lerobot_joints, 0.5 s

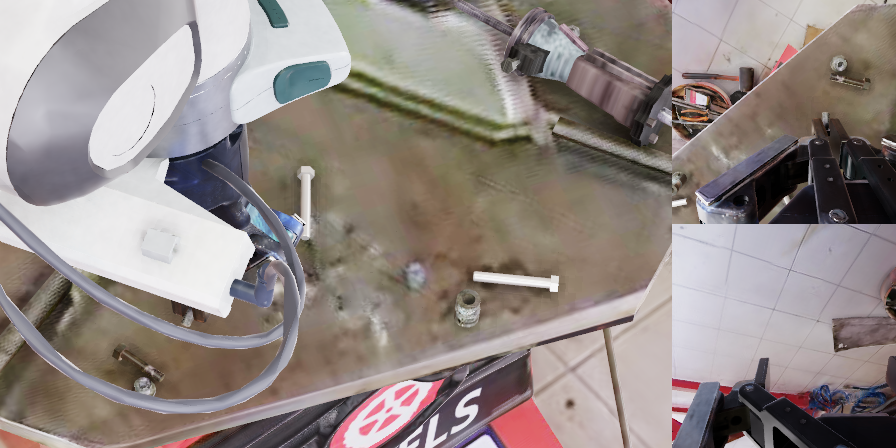R joints -1 -63 -9 -159 -5 126 -6, 351 -437 -99, 49 1 -87, 0 100 1, 88. L joints 3 -22 0 -102 -2 79 -8, 403 388 41, -1 -3 -100, -18 98 -3, 10. Camera 13 55 810, 50 31 -81, 53 -85 1
{"right_j1.pos": -1.2, "right_j2.pos": -63.4, "right_j3.pos": -9.1, "right_j4.pos": -159.2, "right_j5.pos": -4.9, "right_j6.pos": 126.1, "right_j7.pos": -5.8, "right_grip.pos": 100, "left_j1.pos": 2.9, "left_j2.pos": -22.3, "left_j3.pos": -0.4, "left_j4.pos": -101.9, "left_j5.pos": -1.9, "left_j6.pos": 79.4, "left_j7.pos": -8.2, "left_grip.pos": 11}

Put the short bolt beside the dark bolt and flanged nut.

{"right_j1.pos": -1.2, "right_j2.pos": -63.4, "right_j3.pos": -9.1, "right_j4.pos": -159.2, "right_j5.pos": -4.9, "right_j6.pos": 126.1, "right_j7.pos": -5.8, "right_grip.pos": 99, "left_j1.pos": 2.7, "left_j2.pos": -26.7, "left_j3.pos": -0.7, "left_j4.pos": -109.3, "left_j5.pos": -0.2, "left_j6.pos": 83.3, "left_j7.pos": -6.8, "left_grip.pos": 0}
